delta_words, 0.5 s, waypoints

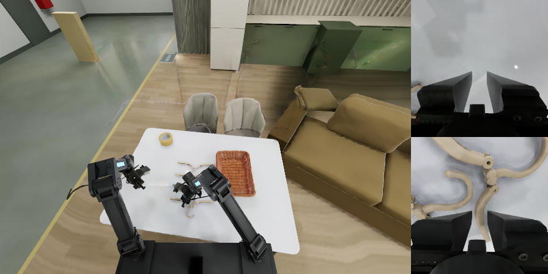R -147 1034 381, -45 89 -9, -36 -27 -89, 21. L -422 933 431, 0 100 -2, -78 1 63, 21. Camera 1052, -1 75 66, 100 1 0

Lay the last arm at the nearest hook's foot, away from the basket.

R right 14 up 67 away 19 tipaway 0 close 1 L right 0 tipleft 1 open 1
